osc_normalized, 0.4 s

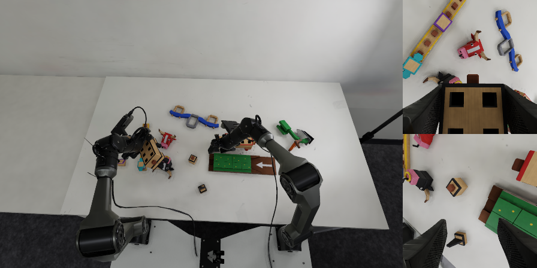R 322 -7 119, -7 52 -85, 31 -80 -52, 61. L 300 281 213, 47 -21 -86, 59 -64 49, 63. Camera -81 34 996, 48 3 -88, 4 -100 -1

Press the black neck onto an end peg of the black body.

[-0.009, 0.094, -0.062, -0.090, -0.125, 0.206, -0.20, -0.134, 0.150, -0.025, 0.137, -0.010, 0.061, 0.56]
